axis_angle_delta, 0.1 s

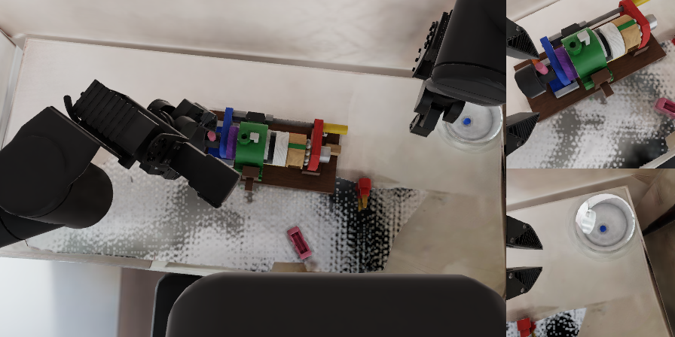R 393 -203 97, 1 -10 -100, -97 25 -4, 23. L 319 141 109, 17 -19 -97, -84 49 -24, 66. Camera 135 36 855, 21 2 -98, 9 -100 0

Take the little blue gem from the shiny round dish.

right position: 0.4 -2.1 -0.6; rotation: -0.29 0.07 0.95 8.8; gripper: 2.3
left position: 0.9 1.1 0.0; rotation: -0.47 0.52 0.71 9.2; gripper: 6.6
